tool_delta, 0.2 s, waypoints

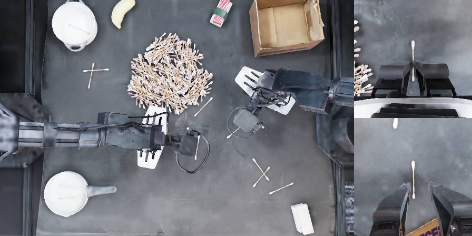R 209 836 110, -2 100 1, -82 -3 57, 21. L -79 846 -8, 0 100 0, -19 0 -98, 1. Camera 858, -1 100 5, 100 1 0

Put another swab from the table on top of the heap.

R500493509504499499501 L499503494499499500499
